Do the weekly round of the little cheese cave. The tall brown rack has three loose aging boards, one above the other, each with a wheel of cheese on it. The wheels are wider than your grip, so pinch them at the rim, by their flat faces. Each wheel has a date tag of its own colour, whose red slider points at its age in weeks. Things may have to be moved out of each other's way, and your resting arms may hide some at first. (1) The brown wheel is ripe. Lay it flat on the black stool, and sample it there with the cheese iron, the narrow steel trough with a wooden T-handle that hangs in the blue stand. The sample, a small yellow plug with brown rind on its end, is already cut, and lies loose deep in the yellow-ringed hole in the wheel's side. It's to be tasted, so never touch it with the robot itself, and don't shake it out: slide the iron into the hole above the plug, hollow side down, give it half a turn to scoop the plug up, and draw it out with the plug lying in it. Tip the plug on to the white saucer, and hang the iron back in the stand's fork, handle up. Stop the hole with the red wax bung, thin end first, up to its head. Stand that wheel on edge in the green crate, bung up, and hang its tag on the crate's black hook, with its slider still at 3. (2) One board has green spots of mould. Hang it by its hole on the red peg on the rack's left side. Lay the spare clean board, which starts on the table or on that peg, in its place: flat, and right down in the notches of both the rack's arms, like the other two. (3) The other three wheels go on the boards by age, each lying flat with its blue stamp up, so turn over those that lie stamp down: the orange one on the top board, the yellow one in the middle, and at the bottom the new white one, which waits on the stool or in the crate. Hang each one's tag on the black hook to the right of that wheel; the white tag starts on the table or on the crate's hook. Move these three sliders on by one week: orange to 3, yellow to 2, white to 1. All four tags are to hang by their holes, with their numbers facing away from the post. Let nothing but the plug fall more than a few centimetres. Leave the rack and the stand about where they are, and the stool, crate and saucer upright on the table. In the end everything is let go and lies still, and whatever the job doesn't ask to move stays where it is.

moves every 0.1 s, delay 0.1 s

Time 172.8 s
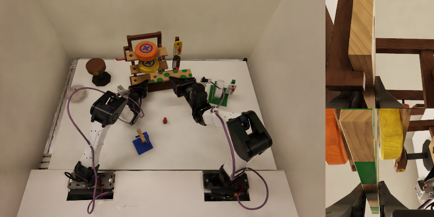C559 R510680402464511593504599490010 L474720427508500600498400500010

L499499502
L499500502
hold
hold
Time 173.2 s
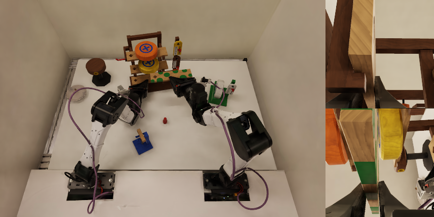C559 R510680402464511593504599490010 L474720428508499600499400499010

hold
hold
L499500501500500499537
L499500500500500499537
L500499500500500499532
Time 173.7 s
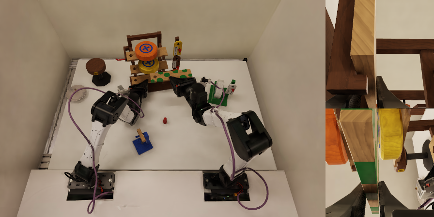C559 R510680402464511593504599490010 L473722428508500600499400500029

L502490500503500498500
L505484499505501497500
L505483500505501497500
L504484500504501497500
L504484497504501498500
L504485494503501498500
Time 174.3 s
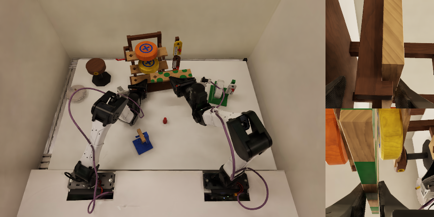C559 R510680402464511593504599490010 L472724428507503600501400503046

L503486493502501498500
L502488493
L501489494
L502488495
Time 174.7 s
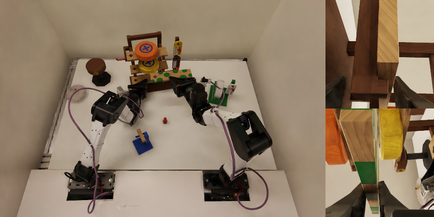C559 R510680402464511593504599490010 L472723428507502600500400502046

L501489495
L501489495
L501490496
L501493498
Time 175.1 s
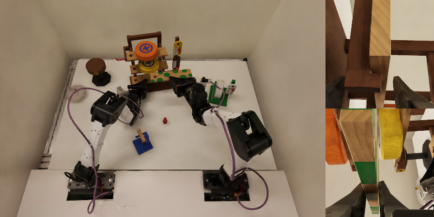C559 R510680402464511593504599490010 L473722427508501600499400501046

L500498499
L499502500
L499503500
L499503500
L499503500
L499502500
L499502500
L499502500
L500502500
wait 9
R496505497500502502491 L499502493499500501500
R492509495500503504491 L499502486497501502500
R486519491500507508491 L499501476496502502500
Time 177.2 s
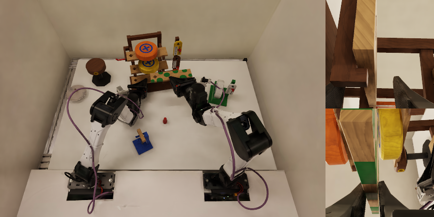C559 R510680402464510593504599490010 L473721426508502600499400502046

R480528486499510512491 L500493471497503502500
R479534483499512514491 L497482467499502501488
R483533484499514516491 L493477464500502501488
R495518491501513514491 L493479473502501500491
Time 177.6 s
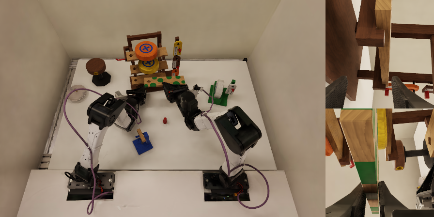C559 R501689398467509594497599489010 L471723415511509599503400508039

R503506495502512512491 L490477474503501500500
R507500496502510510491 L489476472504500500500
R505501495501509509491 L486476464503500501500
R502507493499506507491 L490476474504500501500
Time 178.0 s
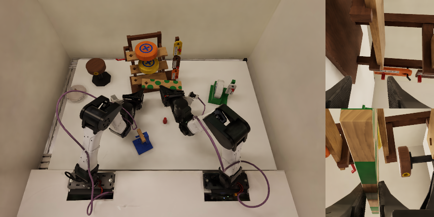C559 R499692397475504597488599493010 L467719405512510599504401510034

R503510494498504504491 L491473475505500500500
R505507496498504503491 L488476473504500501500
R506506497499503502491 L484479464503500502500
R505507496498502502491 L488481474503500502500
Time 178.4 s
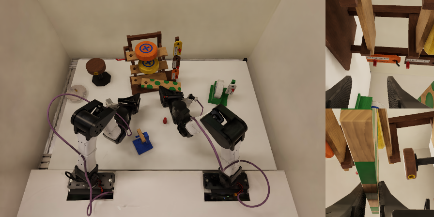C559 R498692397477503597484599494010 L464713396513509599504400509034

R504508496 L491478475504500502500
R503509496 L492479473503500503500
R502508497 L490480466501500504500
R500505498 L501475470501499504500
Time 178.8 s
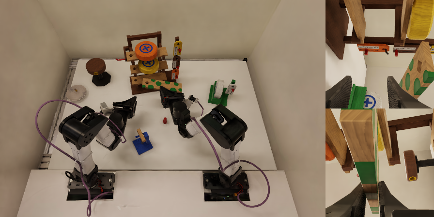C559 R500693396479503598483598493010 L461705386515506599504400506034

R500502499 L512476477499499505500
L515488485497499507500
L519498495494498509500
L524501504494497510500
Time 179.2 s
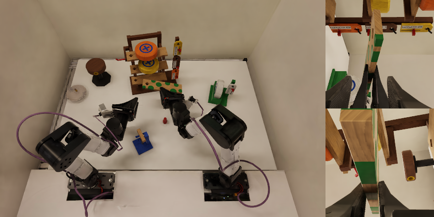C559 R500694396479504598482598492010 L465693377518500598502400500034

L533496509494497509500
L526494508496497507500
L525497507497497508500
L523502506497497509500
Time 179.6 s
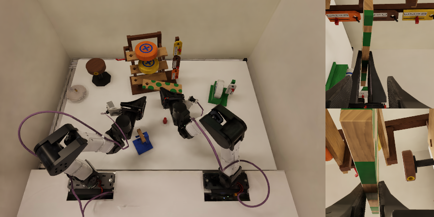C559 R500694396479504598482598492010 L475690377519503598506400502034

L527501506498498508500
L526507509498498508500
L519515513498497509500
L513518514498496509500
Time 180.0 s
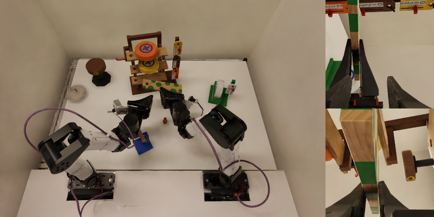C559 R500694396479504598482598492010 L483688377519504598509400502034

L509514512498496507500
L506506512500496504500
L503502513500496503500
L503503515500496503500
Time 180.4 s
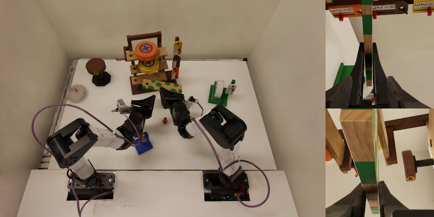C559 R500694396479504598482598492010 L485691380517506598513401504034

L503504515500497503500
L502504516500497503500
L500504516500496503500
L499503514500496503500
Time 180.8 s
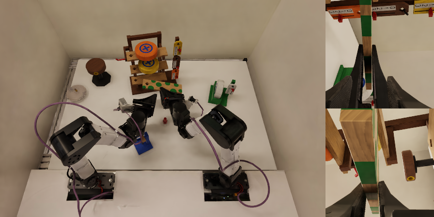C559 R500694396479504598482598492010 L486692382516506599514401504034

L499502511500497503500
L498503509500497503500
L498503509500498503500
L498503509500497503500
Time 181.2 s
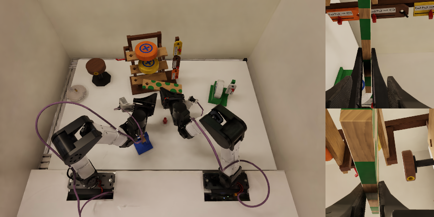C559 R500694396479504598482598492010 L487691383515506599514401504034

L499503508500498502500
L499502505
L499501502
hold
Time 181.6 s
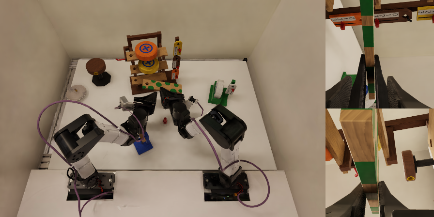C559 R500694396479504598482598492010 L486692385513506599516401504034

hold
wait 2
L501500509500498499500
L501501517
L501502518500497500500
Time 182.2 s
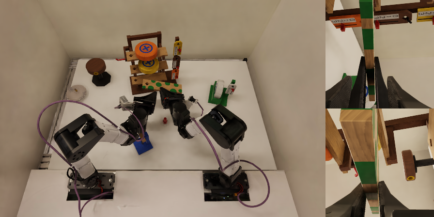C559 R500694396479504598482598492010 L486692386512506599516401504034

L500504517500497500500
L501503513
L502502513500498500500
L500501512
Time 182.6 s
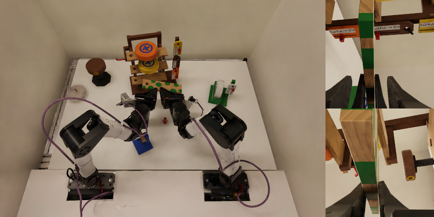C559 R500694396479504598482598492010 L486693392509506599515401504034

L501501510
L500502509500499500500
L501503509
L502503509500499500500
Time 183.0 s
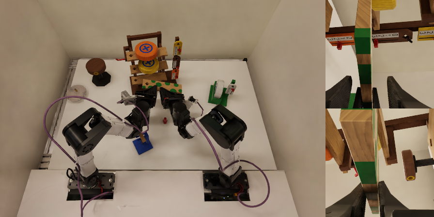C559 R500694396479504598482598492010 L486693395506505600515401504034

L502502506
L501501503
hold
hold
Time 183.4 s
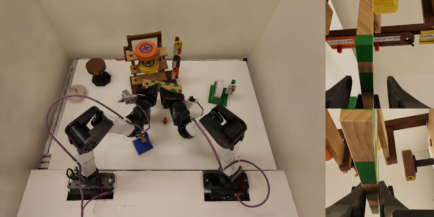C559 R500694396479504598482598492010 L487693397506505600515401504034

hold
L501500500500500500466
L501500500500500500466
L501501500500500500479
L501500500500500499491
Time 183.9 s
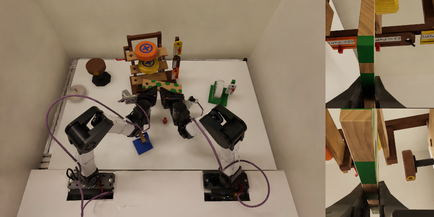C559 R500694396479504598483598492010 L487693397506505600515401504010

L501500500500500499491
L501500500500500499491
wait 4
R499500499500500500537
R499500499500500500537
R499500499500500500533
L500497500
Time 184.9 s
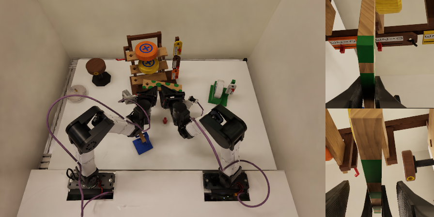C559 R500694396479504598483598492045 L487694397506506600516401505010

L500496500
L500496500
L500496500
R501500497 L500496499
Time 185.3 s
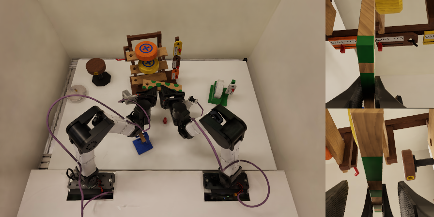C559 R499694395478504598483598492046 L487694397505506600515401505010

R502500495 L500496499
R503500494 L500497499
R503497496 L500497500
R503494499 L500497499
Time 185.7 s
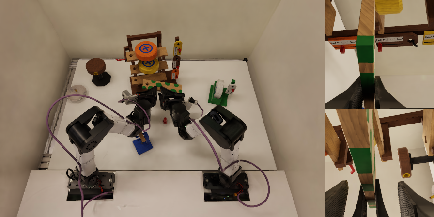C559 R499696394477505597484598491046 L487694397505506600515401505010

R503493500 L500497499
R503494501 L500497499
R503495501 L500497499
R503495501 L500497500
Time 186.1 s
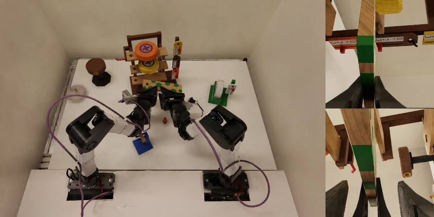C559 R499695394477505597484598491046 L487694397505506600515401505010

R503496501 L500497500
R502498501 L500497500
L500498499
R501502500
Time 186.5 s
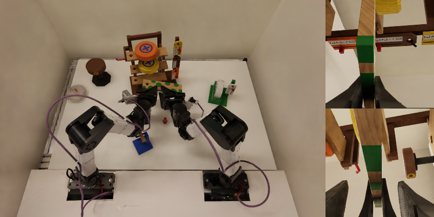C559 R500694394478504598483598493046 L487694397505506600515401505010

R500502500
R500502500
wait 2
R501501493499499499500 L493499499499499506491
R503501487499498499500 L486496499498498511491
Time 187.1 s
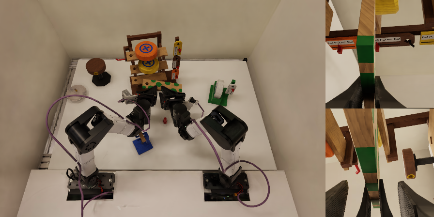C559 R500694394479504598483598492046 L487693397505505600515401504010

R505501478499497498500 L477493498497497518491
R505498473499496499500 L468494498496496524491
R510498475499496495506 L461500499494494529491
R516499479498496491506 L458509498492494533491
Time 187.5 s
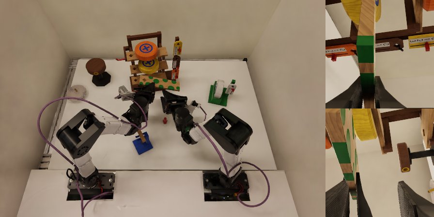C559 R502695387476506597484598490047 L482685397503503600523403502010

R525504489497497483500 L459515497490494535491
R530511497496497475500 L460517496489494536491
R533520504495497469500 L460515495489494536491
R534527505493496466500 L460514495489494536491
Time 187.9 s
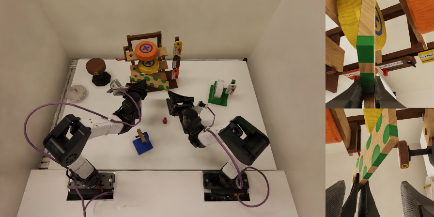C559 R510689383477506597493599492052 L472680397496505600546412506010

R531532503491495464500 L459514495489494536491
R531533501490495464500 L458515496489493535491
R531532501490495464500 L458515498489494535491
R532532501490495464500 L458515499489494535491
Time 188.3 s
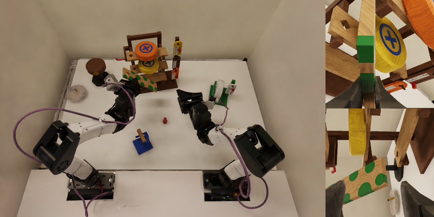C559 R522691385481516597518598488052 L462676397489505599567427511010

R533531502491495464500 L458515502489494535491
R533527503491494465500 L460514505490494535491
R533522503492494466500 L461514509490494535491
R533517505493494467500 L461513513490495534491
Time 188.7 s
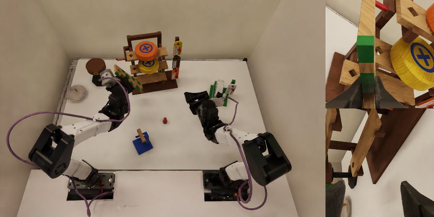C559 R534697386488528595546587481052 L451675398481505598584449519010

R533512506494494468500 L462511519491495533491
R533510507494494468500 L464508526492496532491
R534510506494494468500 L467507532493497531491
R534509506494494468500 L469503535494498531491
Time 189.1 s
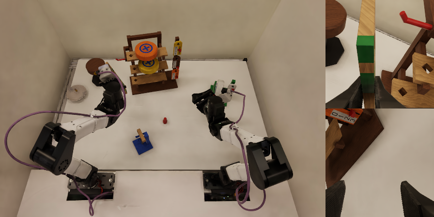C559 R545700387495536593567570476052 L438676403472505596593476529010

R535508506495495468500 L469500536496499530491
R536507507495495469500 L470499535496499529491
R536505508495495469500 L482500532497501525491
R537505510495495469500 L495501528497503521491
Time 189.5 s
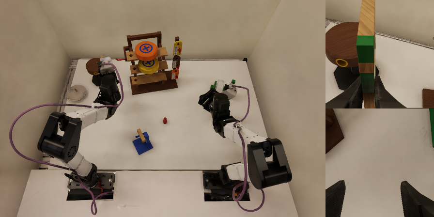C559 R556703388504540591584548475052 L428677413466501594594502534010

R537505510495496469500 L511503522498506515491
R537508510494496469500 L520504517499508510491
R528508508495497476500 L518505512500507506491
R525506512495498480500 L514505509500505504491
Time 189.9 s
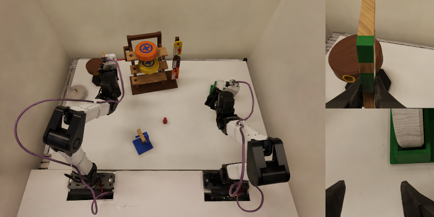C559 R567704389513542590594524476052 L428677418468499595594515532010

R521505515496499484500 L511504508500504503491
R520504518496499485500 L507504507500503503491
R518502517497500488500 L506505507500503503491
R514500517499500491500 L506506507500503502491
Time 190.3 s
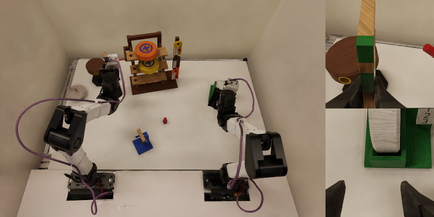C559 R572708391517545588597509476052 L430676418470498595594516530010

R510498517500500494500 L506505506499503502491
R508499517500501495500 L504503504
R507498518500501496500 L502499502
R507498518500501497500 L501498501
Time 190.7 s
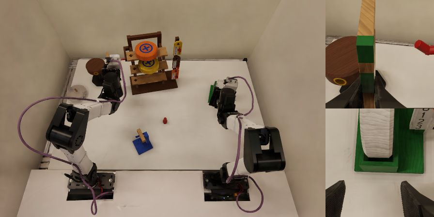C559 R574710393519546586597504476052 L431678419472499596594518528010

R507497517
R507497514
R505496512
R504495510
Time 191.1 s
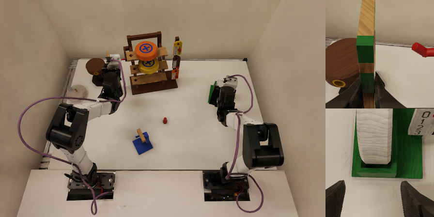C559 R575711395520547586597503476052 L432678420473498596595518527010

R504495510
R504495510
R504495510
R503496509
R502497505
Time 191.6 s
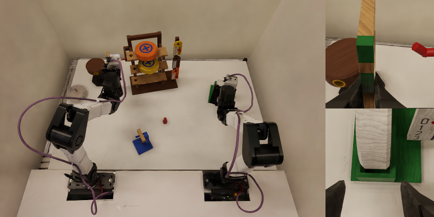C559 R575710396521546586597503475052 L432678420473498596595518527010

R501499502
hold
hold
hold
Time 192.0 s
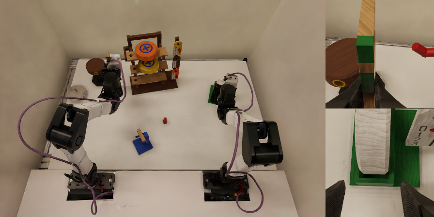C559 R576709397521546586597502476052 L432678420473498596595518527010

hold
L503501500499500503491
L506502500498501505491
L507502501497501507491
L508504501497501509491
L508506501496501510491
L507506501496501510491
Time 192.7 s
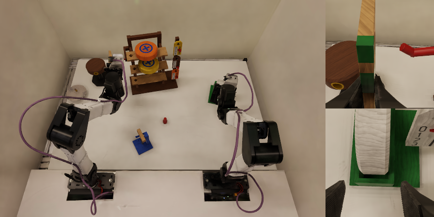C559 R576709397521546586597502476052 L434677420475498597594523525010

L504504501497500507491
L500501501499500504491
hold
L498503500
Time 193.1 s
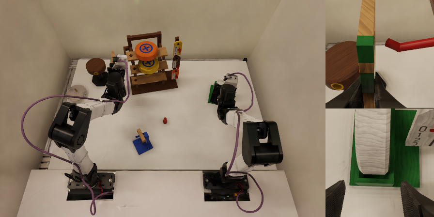C559 R576709397521546586597502476052 L436678420476498597593529523010

L500503499
L500503499
L499502500
L499502500
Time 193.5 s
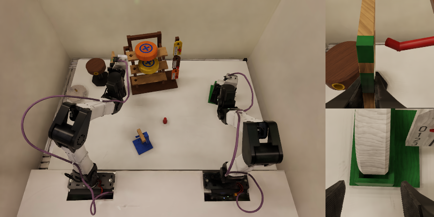C559 R576709397521546586597502476052 L436678420476499597593530523010

hold
hold
hold
hold
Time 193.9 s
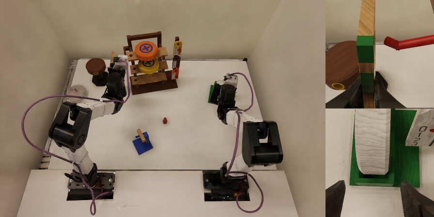C559 R576709397521546586597502476052 L436679420476499597592530523010

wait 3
L502503500499500501491
L505504500498501502491
L506504501498501503491
L508504501498501502491
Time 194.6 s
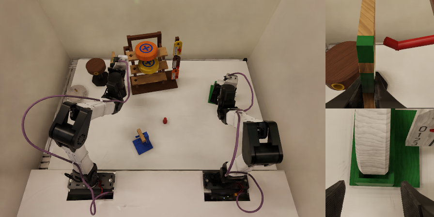C559 R576709397521546586597502476052 L437679420477499597592531522010

L509504502
L508503502499501501491
L507502503500501498491
L507501503501501495491
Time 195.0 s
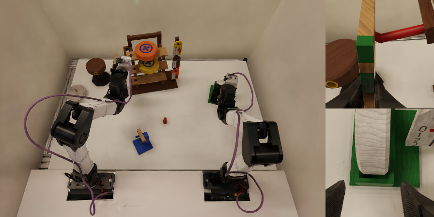C559 R576709397521546586597502476052 L439681420478500598592532521010

L508501504501501494491
L510502504501502492491
L511502504502502490491
L511502504502502490491
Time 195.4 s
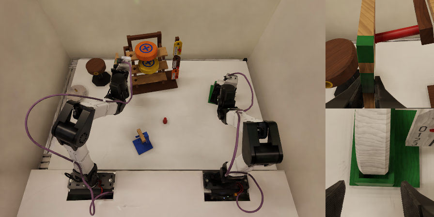C559 R576709397521546586597502476052 L441681421479500598594529520010

L512502504502502488491
L513502504503502486491
L513500505503502485491
L511498505504501484491
